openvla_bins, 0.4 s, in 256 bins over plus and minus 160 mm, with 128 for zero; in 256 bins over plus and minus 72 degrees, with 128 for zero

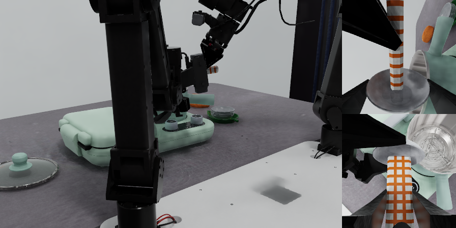R 74 -112 945, -49 82 30, 12 -28 95, 33. L 11 -95 952, 12 -25 96, 17 96 23, 78. Camera 361, 0 -96 -27

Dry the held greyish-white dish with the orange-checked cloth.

139 127 126 128 128 128 62 128 128 128 127 132 113 189
